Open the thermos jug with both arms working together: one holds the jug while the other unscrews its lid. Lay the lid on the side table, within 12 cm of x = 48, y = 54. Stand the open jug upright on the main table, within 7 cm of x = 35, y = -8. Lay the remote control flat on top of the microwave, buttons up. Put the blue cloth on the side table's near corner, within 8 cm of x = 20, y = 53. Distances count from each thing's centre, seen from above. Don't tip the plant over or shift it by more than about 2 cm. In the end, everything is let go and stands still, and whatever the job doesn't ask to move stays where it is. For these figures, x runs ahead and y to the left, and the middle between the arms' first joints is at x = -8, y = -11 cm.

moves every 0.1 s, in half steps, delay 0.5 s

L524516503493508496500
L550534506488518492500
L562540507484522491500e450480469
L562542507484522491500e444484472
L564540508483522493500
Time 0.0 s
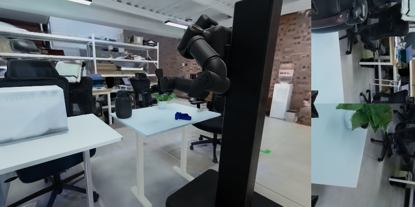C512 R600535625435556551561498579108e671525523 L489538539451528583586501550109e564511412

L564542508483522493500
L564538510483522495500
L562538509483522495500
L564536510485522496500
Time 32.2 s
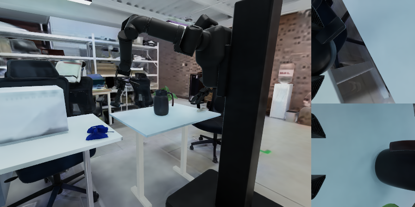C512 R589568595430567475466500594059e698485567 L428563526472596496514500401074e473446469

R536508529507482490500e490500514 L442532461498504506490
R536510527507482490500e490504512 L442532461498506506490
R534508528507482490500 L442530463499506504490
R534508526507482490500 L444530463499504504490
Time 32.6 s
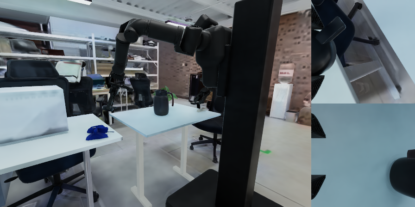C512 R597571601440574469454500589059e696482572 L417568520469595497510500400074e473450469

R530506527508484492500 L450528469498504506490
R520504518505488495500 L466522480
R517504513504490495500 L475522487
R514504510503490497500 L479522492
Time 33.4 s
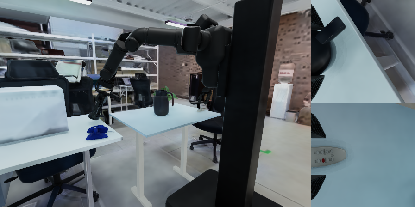C512 R611575611459584465436500577059e693482577 L398579508463593499504500400074e473463473

R506502502 L494510500
R508502502501494498500 L493510502
R507502504501494496500 L494512500
R501500502 L496510501
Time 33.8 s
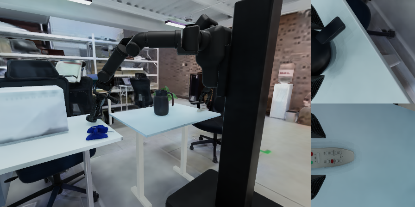C512 R613576613461585465433500574059e692483578 L395582506463593498504500400074e474468476

L498508499500502500523
R499500496 L500508500500502500524
R497500495 L500506500500500500520
R497500495 L501502502500500500508
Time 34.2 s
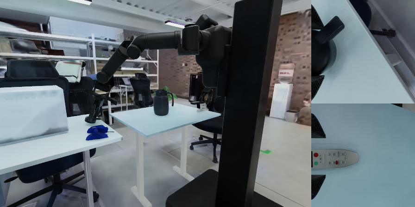C512 R615576614464587465431500572059e692483578 L393584505463593499504500400074e474471477

R497500495 L501500504
R497500497 L501500504
L499500504
L501502504
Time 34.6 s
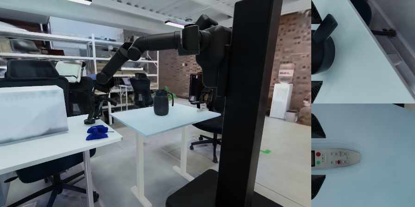C512 R615576614464587465431500572059e691483578 L393585505463593499503500400095e475473478

hold
hold
hold
R500516500 L504486501501498498500
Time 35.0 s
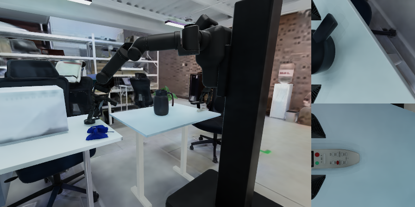C512 R615576614464587465430500572059e691483578 L393585505463593499503500400097e475473478

R498534499 L508472502502496494500
R498554499 L513454506503492490500
R496560501 L521444508501490488500
R496546501 L531444521502490486466
R497528503 L539448530504490487466
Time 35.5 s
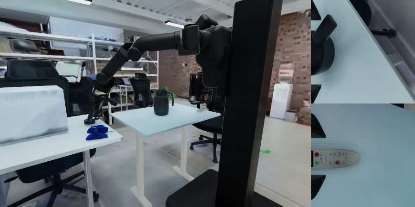C512 R615577614464587465430500571059e690486578 L394585505464593498503500400097e475472478

R499514504500500500465 L545454531504490487472
R501508502500500500465 L546454529504490487489
R501504502500500500473 L545452531504490487500
R501502502500502500485 L543452531504490487500
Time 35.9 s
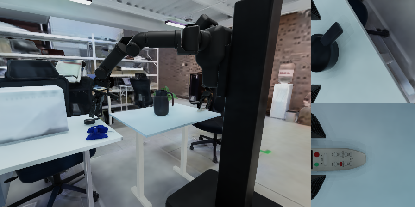C512 R614588613464587465430500571059e687493576 L398575507472596496510499401091e473465475

R501484502500502500485 L543454531506490487500
R502466501500502500485 L544454529506490487500
R503442503 L546454528504490487500
R505432504 L546454529504490487500
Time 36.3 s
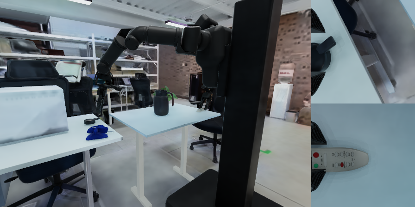C512 R614589613464586465430500571039e686494576 L408567512483598496517499402063e473457472

R502428501 L546454529506490487500
R499430498 L544454529506490487500
R497448495e515452506 L529468521505494491500
R499468496e510472503 L513484512
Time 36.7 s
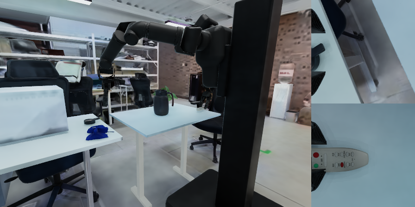C512 R614583613464586465430500572039e688490577 L418558518493600498525499403063e473451468

R499480496 L506494502501498498500
R498482499 L506494502
R498484499 L504494501501498498500
R498486499 L503494503
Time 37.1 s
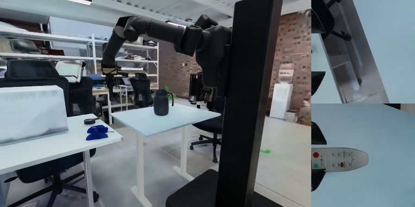C512 R613570613464586465430499572039e692479579 L426550523502600501530500405063e473447466

R500486500 L504496501
R498486499 L503496503501498498500
R498488499 L504496501
R500494500
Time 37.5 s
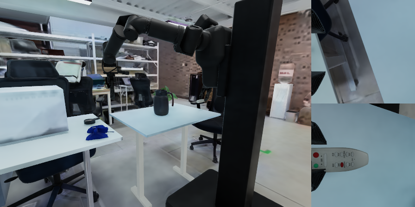C512 R612566612464586465430500572039e693475579 L427549524503600501531500405063e473446465

hold
hold
hold
hold
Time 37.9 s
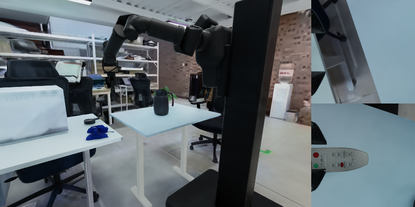C512 R612564611464586465430500572039e694473580 L428548524504600501532500405063e473446465

hold
hold
hold
R492494498 L504498501501498498500
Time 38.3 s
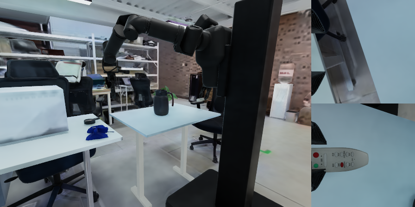C512 R612564611464586465430500572039e694472580 L428548524504600501532500405063e473446465

R483490495 L509494505501496496500
R466478488500496500490 L520488512504494495500
R453470483 L529482516505492491500
R443462480499496502490 L534478518505490489500
R439460479 L534478520505490489500
R436460478499496504490 L536478520506490487500
R433460479501496504490 L536478520508490488500
R433460479501496504490 L534478518507488490500
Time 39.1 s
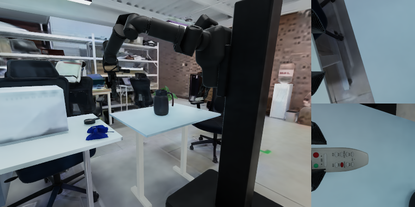C512 R606560610465587464430501571039e693472581 L432546526508600503536500407063e473445463

R433458479501496504490 L536478519507490490500
R433458479 L536478520507490490500
R433458479499496504490 L536478520507490490500
R436458478498496506490 L536476520507490490500
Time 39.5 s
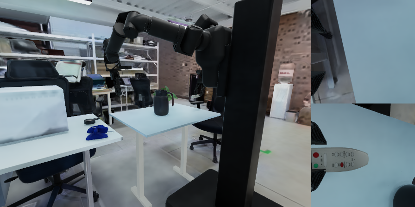C512 R595553605465586463429501570039e690477583 L439542529517598508544500410063e474444461

R433458479500496506490 L536476519508490488500
R436460478 L536478519508490488500
R434460477499496502490 L534478518507490490500
R436458478 L534476520509490490500
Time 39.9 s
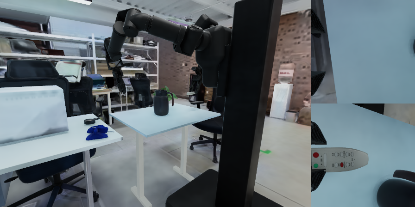C512 R584546601465586462427501569039e684484585 L446538533523596514551500414063e474443457

R434456477499496504490 L536476520509488490500
R434458477501496504490 L536478520509488490500
R436460478501496504490 L536476520509490490500
R434466475499494504490 L534476520509490490500
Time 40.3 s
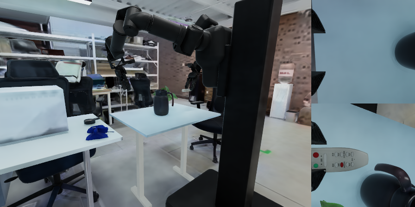C512 R572539597465585461427501568039e675491588 L454533536530593520557499418063e475443453

R432472475e437494526 L534478520508490492500
R430482474e437490526 L536478520508490492500
R430484476499496502490 L536476519511490491500
R430488474 L534476518511490491500
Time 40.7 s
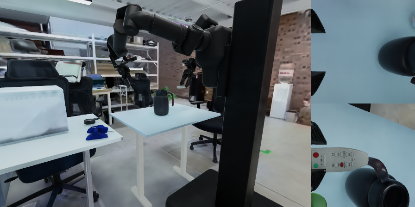C512 R560531593464584459426500567039e663494593 L461529540535589528564500423063e475443449

R430488476 L534478518509490490500
R430488474499496502490 L536476520510490493500
R429488472 L536476520510490493500
R430490474499496502490e433484508 L536476519510490493500
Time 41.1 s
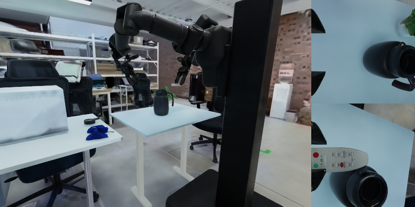C512 R547527588464583458424500565039e650494597 L468525544538585537570500428063e476444445

R428490474e434482506 L534478518510490493500
R432488477 L533482522508492492500
R431488472499496502490 L533486524508494494500
R430490474 L530498527505496497500
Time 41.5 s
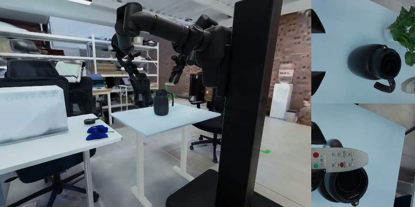C512 R534526583464583457423500564039e637494598 L475521547540580545575500434063e477446441

R430490476499496502490 L529506529
R430490474 L526510532
R438490476 L525508530
R455492481 L517506521
